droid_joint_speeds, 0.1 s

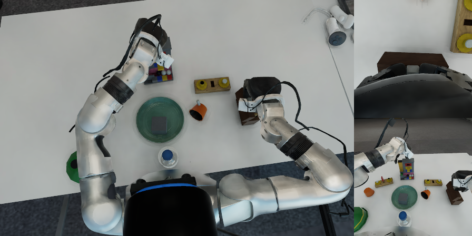R joints -40 -100 58 -30 8 39 5, 277 -271 122, -1 12 -99, 100 7 -1, 18, tips -22 69 121, -22 101 121, -53 48 55. L joints -91 22 -76 40 21 16 -38, 427 39 201, -1 24 -97, 81 -57 -15, 84, tips 33 33 121, 35 134 118, 58 47 55. Camera 61 -17 725, 29 -3 -96, -10 -100 0

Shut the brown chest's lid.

[0.18, -0.05, 0.05, 0.95, 0.62, -1.23, 0.06, 1.00, 0.000, 0.000, 0.000, 0.000, 0.000, 0.000, 0.000, 0.000, 0.000, 0.00, 0.00, 0.00, 0.00, 0.00, 0.00, 0.00, 0.06, 0.000, 0.000, 0.000, 0.000, 0.000, 0.000, 0.000, 0.000, 0.000]
